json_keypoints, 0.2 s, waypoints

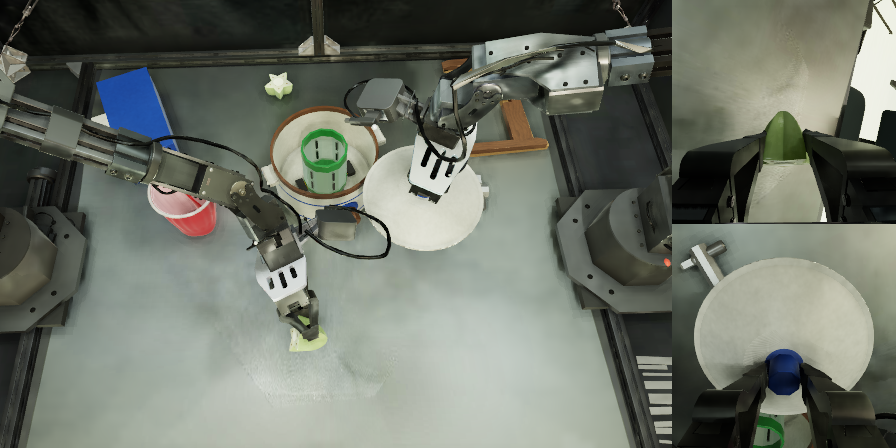R 50 -144 158, 6 14 -99, -91 41 0, 24. L -120 20 70, -54 -40 -74, -73 -23 65, 27. Camera -317 -14 778, 44 -1 -90, -3 -100 0
{"right": {"points": [42.7, -160.5, 276.8, 70.6, -152.9, 158.3, 30.2, -134.8, 158.2]}, "left": {"points": [-55.8, 67.9, 159.7, -137.4, 15.1, 85.6, -103.6, 25.8, 55.4]}}

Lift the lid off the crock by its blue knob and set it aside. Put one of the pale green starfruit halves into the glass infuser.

{"right": {"points": [12.7, -181.0, 258.9, 30.0, -165.7, 140.7, 11.6, -158.0, 140.7]}, "left": {"points": [-23.3, 61.3, 179.1, -95.0, 8.4, 98.1, -81.7, 14.8, 84.6]}}
